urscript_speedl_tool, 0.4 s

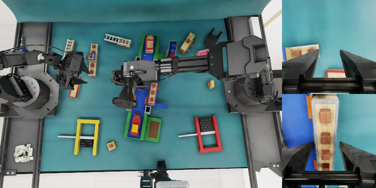R -40 746 204, 0 100 5, -99 -1 17, 49. L -236 727 226, 50 87 -6, -15 1 -99, 38. Camera 800, 0 98 21, 100 0 0

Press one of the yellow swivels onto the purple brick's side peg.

speedl(in_tool([-0.001, -0.002, -0.077, 0.01, 0.00, 0.00]), a=5) # right
rq_move(59) # right
speedl(in_tool([0.000, 0.000, 0.000, 0.00, 0.00, 0.00]), a=5) # left
rq_move(107) # left
